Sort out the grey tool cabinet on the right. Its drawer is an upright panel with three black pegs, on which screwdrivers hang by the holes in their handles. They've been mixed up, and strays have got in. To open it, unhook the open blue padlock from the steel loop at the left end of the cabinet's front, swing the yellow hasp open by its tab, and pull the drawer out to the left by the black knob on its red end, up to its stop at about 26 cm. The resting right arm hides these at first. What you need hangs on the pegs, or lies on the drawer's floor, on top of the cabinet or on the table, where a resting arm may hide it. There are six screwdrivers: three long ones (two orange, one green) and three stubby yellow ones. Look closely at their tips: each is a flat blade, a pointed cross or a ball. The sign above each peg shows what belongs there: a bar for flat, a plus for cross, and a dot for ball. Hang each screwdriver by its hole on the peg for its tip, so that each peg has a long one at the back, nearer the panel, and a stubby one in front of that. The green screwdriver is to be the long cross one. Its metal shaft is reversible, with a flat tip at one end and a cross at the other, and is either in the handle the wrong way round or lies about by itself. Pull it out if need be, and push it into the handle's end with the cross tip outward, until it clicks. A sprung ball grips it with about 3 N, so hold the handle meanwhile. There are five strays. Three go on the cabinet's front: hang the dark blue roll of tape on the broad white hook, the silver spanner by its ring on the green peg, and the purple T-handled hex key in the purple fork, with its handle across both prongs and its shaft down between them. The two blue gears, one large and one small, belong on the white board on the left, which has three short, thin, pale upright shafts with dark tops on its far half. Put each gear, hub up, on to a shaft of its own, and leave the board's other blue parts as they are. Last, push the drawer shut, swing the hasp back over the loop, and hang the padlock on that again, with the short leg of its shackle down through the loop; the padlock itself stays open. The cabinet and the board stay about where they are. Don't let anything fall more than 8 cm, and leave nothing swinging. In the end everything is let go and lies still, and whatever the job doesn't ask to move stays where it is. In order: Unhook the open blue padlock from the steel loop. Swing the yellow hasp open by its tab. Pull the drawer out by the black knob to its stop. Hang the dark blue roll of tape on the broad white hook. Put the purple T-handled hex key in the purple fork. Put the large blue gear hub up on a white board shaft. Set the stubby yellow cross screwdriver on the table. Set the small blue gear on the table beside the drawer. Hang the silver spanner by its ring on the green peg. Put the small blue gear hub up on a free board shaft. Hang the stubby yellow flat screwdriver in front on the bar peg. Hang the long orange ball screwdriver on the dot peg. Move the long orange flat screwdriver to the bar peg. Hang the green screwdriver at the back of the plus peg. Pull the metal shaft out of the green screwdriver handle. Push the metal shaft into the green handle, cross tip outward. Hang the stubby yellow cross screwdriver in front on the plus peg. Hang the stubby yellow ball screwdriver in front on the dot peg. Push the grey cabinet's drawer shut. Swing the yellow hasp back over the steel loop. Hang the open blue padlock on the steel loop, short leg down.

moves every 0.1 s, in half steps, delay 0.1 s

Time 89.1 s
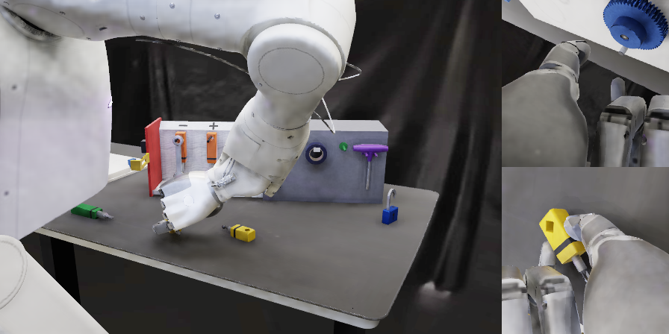C517 R463592464463554576591505540020e515503390 L367583598563578501499500600041e313512505

hold
hold
hold
R500508500
R500518500
